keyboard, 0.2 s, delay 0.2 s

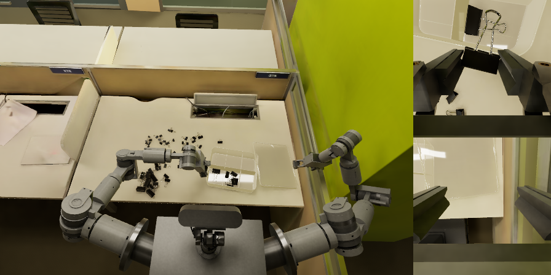R 506 1165 562, -2 97 24, 100 4 -7, 74. L 3 1329 628, 21 96 15, 2 15 -99, 40. Camera 1437, 1 84 54, 100 -1 0

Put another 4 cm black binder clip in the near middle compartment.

L> d29 s6 i2 e3 x11
